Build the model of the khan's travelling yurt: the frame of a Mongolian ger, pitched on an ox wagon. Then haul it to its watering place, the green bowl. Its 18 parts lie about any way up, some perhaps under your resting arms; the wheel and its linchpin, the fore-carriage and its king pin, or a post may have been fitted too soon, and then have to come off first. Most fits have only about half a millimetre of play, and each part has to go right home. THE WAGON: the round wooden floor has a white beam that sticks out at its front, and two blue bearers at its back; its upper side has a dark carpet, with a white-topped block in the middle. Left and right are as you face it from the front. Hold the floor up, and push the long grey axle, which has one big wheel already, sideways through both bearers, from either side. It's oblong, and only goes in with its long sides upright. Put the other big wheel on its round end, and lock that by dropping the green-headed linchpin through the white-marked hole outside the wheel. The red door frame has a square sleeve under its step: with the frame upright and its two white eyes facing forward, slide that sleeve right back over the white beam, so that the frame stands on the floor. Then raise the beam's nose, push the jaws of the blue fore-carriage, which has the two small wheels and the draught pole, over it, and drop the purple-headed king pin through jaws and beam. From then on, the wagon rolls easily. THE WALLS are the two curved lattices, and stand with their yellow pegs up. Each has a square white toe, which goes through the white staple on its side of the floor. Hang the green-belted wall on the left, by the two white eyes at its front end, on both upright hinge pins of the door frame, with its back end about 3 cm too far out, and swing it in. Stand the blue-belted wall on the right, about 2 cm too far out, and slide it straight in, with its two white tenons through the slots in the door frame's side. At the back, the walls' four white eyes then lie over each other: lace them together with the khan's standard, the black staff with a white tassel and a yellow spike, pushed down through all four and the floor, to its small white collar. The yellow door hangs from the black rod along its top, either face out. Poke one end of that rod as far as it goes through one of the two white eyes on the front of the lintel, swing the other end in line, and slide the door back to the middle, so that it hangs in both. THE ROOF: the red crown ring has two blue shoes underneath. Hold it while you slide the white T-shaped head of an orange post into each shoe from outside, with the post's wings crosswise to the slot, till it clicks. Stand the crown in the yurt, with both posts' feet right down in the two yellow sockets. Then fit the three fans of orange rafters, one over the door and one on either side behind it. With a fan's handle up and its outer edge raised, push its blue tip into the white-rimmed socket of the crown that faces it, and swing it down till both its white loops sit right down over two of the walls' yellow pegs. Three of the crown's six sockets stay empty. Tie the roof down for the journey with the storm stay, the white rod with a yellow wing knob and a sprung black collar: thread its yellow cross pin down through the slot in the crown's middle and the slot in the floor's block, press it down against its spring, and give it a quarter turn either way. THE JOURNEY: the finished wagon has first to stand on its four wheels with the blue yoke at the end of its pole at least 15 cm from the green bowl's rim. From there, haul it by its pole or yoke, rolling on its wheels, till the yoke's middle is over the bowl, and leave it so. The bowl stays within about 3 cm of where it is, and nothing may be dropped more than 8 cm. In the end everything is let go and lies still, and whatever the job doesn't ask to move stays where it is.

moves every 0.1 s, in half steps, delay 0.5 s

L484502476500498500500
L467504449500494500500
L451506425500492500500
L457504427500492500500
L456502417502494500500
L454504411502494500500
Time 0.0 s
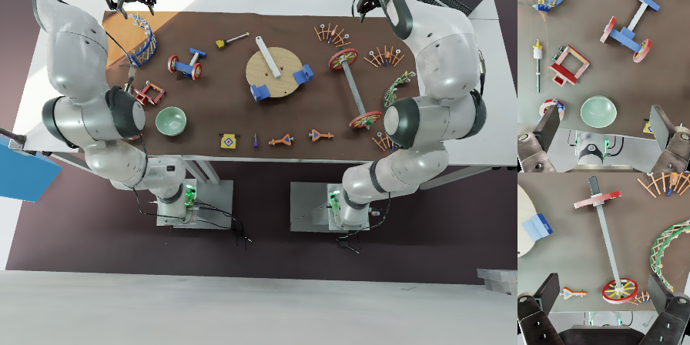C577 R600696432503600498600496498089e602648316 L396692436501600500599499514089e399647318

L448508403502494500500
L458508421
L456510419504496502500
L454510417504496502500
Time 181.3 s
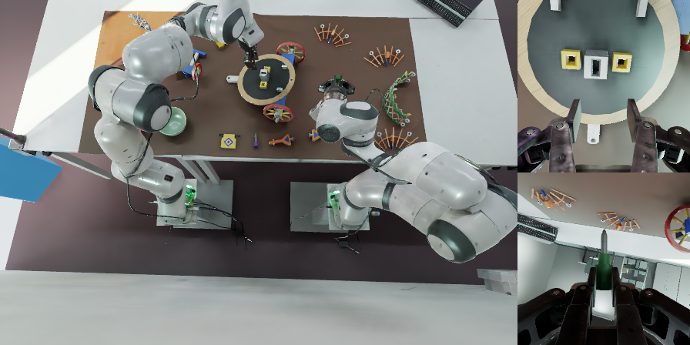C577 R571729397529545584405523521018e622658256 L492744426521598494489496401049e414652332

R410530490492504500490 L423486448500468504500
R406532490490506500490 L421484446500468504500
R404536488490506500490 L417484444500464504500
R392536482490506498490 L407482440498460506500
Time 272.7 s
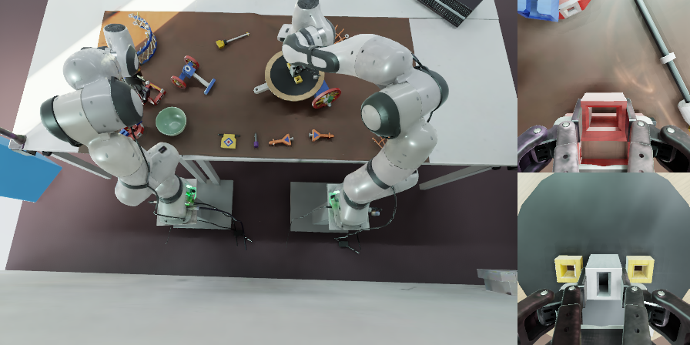C577 R539761432501600499463501593034e590654330 L363777406488597477415502553041e397648324

R496496504
R494498508
R494498508
R496500506
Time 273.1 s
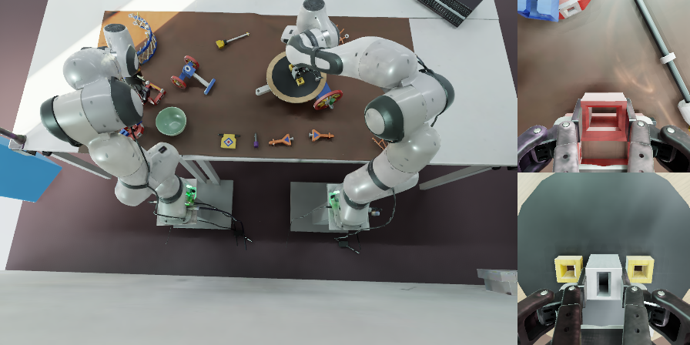C577 R541760428500600499463500593034e591652327 L363777406488597477415502553041e397648324

R496500506
R496500506
R496500506
R496500506
R496500506
R496502504
R496504504
R498504502
R498504502
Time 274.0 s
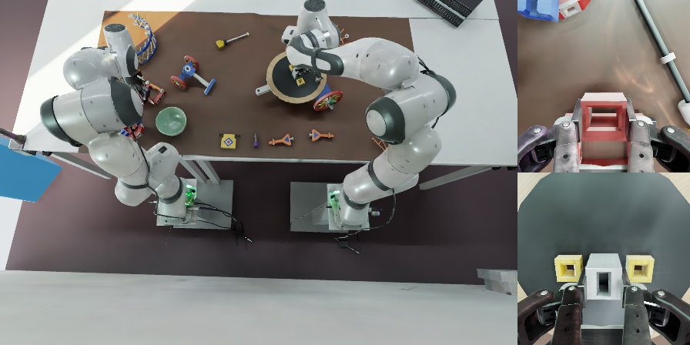C577 R541759428499600500463500593034e591652326 L363777406488597477415502553041e397648324

R498504500
hold
L514462500504502496490
L528426501508504492490
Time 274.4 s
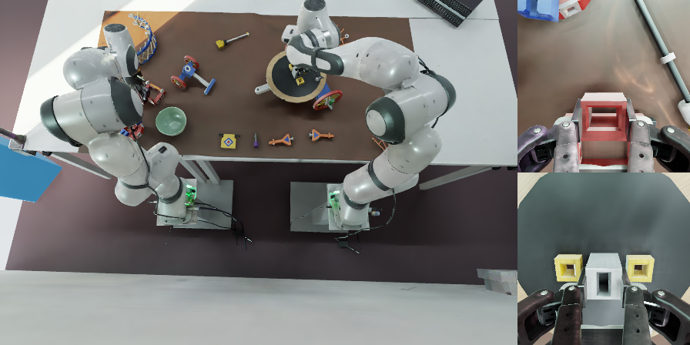C577 R541759429499600500463500593034e591652326 L363777406488597477415502553041e397648324

L554404497514508486490
L572392491520512482490
L586408486524512482490
L588428478526512481490
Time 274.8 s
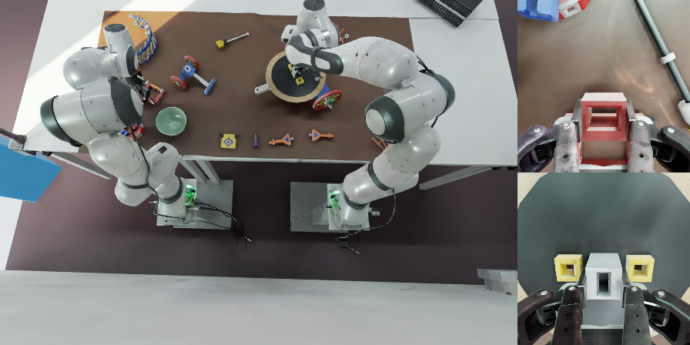C577 R540759429499600500462500593034e591652327 L364776407491597478415504553041e400648322

L579452472526510483490
L577468470524510480490
L577474472526510479490
L573478473524508480490
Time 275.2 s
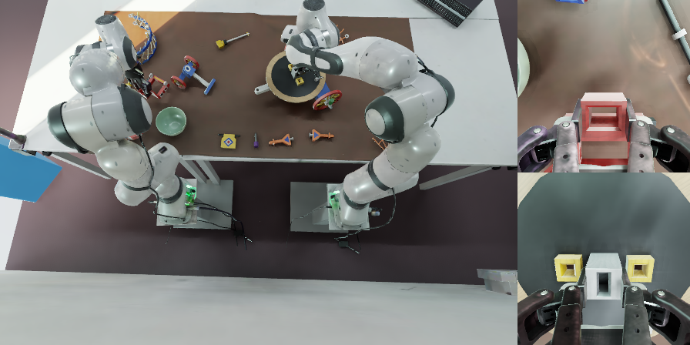C577 R540759429499600500462500593034e591652327 L374764409501599485418510557041e406647315

L575482475524508480490
L579482476526508479490
L570486477524508480490
L572490477526508481490
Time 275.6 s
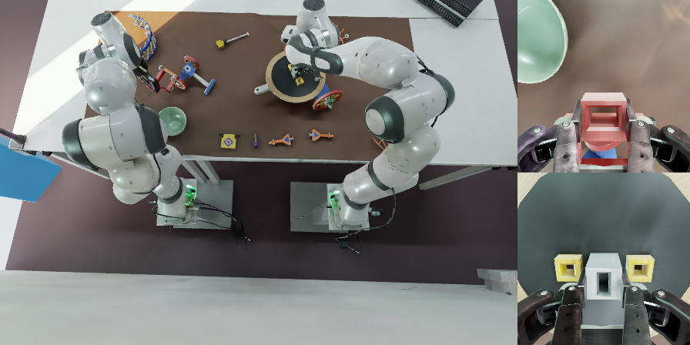C577 R540759429499600499462500593034e591652327 L388757408514599497423513563041e415648304

L574492479528506479490
L566496481526506481490
L568502481528506481490
L570504481528506479490
